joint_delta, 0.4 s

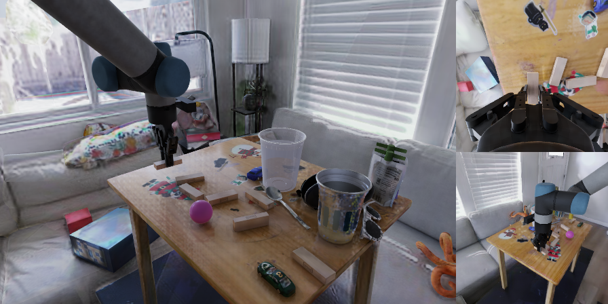R joints -173 -68 109 -131 -90 20, 534 203 53, 0 0 -100, -22 -98 0, 23. Camera 126 -455 388, 65 66 -39, 71 -71 -2

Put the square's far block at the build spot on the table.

R512497503501505487477
